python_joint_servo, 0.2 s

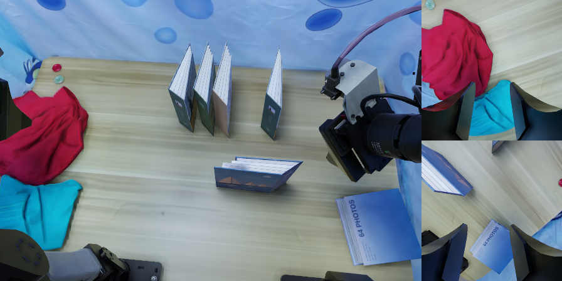R joints -1 71 82 -74 -22 -42, 248 -193 255, 42 37 -83, 72 -70 5, 55. L joints 46 89 94 -77 36 60, 267 400 251, 60 -22 -77, -34 -94 1, 46. Camera 54 -5 730, 37 7 -93, 9 -100 -4
right.servo_j([-0.014, 1.243, 1.425, -1.293, -0.379, -0.737])
right.gripper.move(0.055)
left.servo_j([0.802, 1.547, 1.641, -1.346, 0.631, 1.046])
left.gripper.move(0.046)

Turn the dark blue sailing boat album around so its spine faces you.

right.servo_j([0.134, 1.304, 1.453, -1.388, -0.401, -0.938])
left.servo_j([0.805, 1.550, 1.641, -1.337, 0.649, 1.046])
